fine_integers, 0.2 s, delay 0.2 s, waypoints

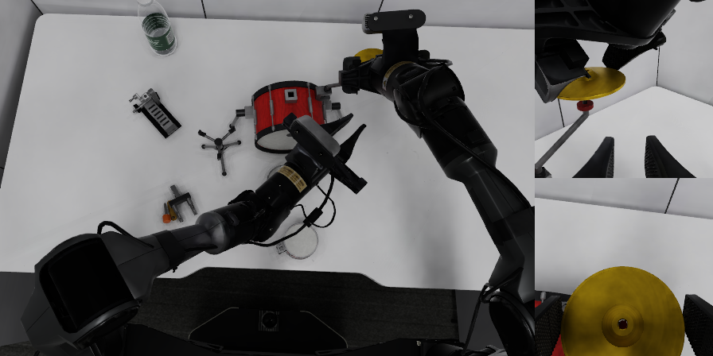R 474 -137 246, 64 10 -76, 16 -99 1, 79. L 373 -105 222, 74 -66 -13, -67 -74 0, 19. Camera 100 16 864, 27 2 -96, 6 -100 0
47395,-13735,24579,-28983,-2453,-10610,7899,37288,-10481,22197,19219,-7335,16907,1894

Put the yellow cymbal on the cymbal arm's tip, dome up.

47591,-13220,24827,-28691,-2294,-10726,3876,37323,-10465,22211,19170,-7333,16941,1912
